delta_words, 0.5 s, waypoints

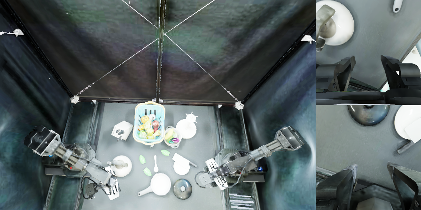R 301 1105 115, -26 96 -11, -39 -1 92, 49. L -200 1089 78, -3 100 -5, 41 -4 -91, 48. Camera 1243, 2 89 45, 100 -3 0

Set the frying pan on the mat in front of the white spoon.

R right 1 down 7 near 2 tipaway 1 tipright 2 open 1 L left 4 down 7 tipaway 1 tipleft 1 open 1
